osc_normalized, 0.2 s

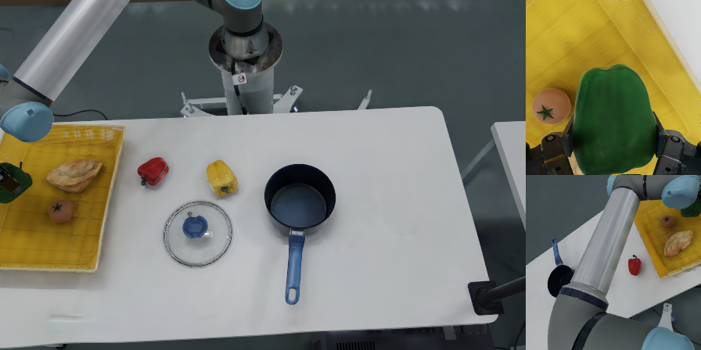R 739 -226 128, 0 0 -100, -20 -98 0, 69. Camera 827 512 1011, -39 -21 -90, -47 88 -1

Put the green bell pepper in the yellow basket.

[-0.002, -0.002, -0.035, 0.000, 0.000, 0.000, 0.36]
